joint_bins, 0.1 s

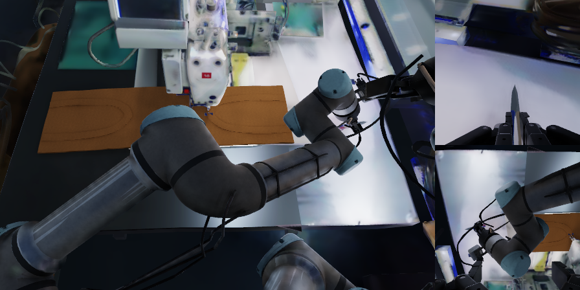R joints 45 -126 111 -94 -70 -42, 375 -362 415, 46 3 -89, -2 100 2, 87. L joints 29 -23 45 -146 -98 -168, 568 -507 32, 15 -55 -82, -96 -26 0, 13. Camera 7 2 871, 49 -6 -87, -3 -100 5

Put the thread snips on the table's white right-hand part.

128 128 128 128 128 128 255 128 128 128 128 128 128 9
